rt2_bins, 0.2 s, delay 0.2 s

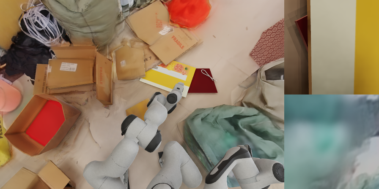R -73 -521 308, 0 1 -100, -97 23 0, 78. L 467 -391 33, 31 -43 -85, 72 -48 50, 51. Camera 138 -20 1269, 30 -6 -95, -21 -98 0

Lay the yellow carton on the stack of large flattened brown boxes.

0 128 128 128 128 128 128 0 129 127 127 128 128 128 89
